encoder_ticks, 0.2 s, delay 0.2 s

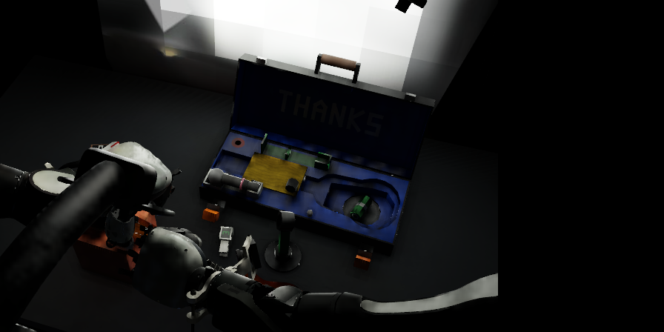R joints -36 -67 27 10 20 -136, 261 43 121, 0 31 -95, 13 94 31, 33, tips -48 -101 66, -48 -42 71, -30 -74 2, -42 -74 -12, -52 -71 -29. L joints 33 -48 22 80 58 -20, 314 127 139, -10 -8 -99, 98 -18 -8, 56, tips 8 -110 80, 9 -28 81, 18 -73 14, 36 -72 6, 55 -70 -2. Camera -148 -204 938, 60 20 -77, 31 -95 0
1638,1291,2355,2166,2281,502,33,-48,-101,66,-48,-42,71,-30,-74,2,-42,-74,-12,-52,-71,-29,2427,1507,2295,2959,2705,1816,56,8,-110,80,9,-28,81,18,-73,14,36,-72,6,55,-70,-2

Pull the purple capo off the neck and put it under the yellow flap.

1632,1271,2375,2152,2279,510,38,-48,-100,66,-48,-43,71,-30,-74,2,-42,-74,-12,-52,-71,-29,2449,1497,2300,2983,2708,1790,54,8,-111,80,9,-28,81,18,-73,14,36,-72,6,55,-70,-2
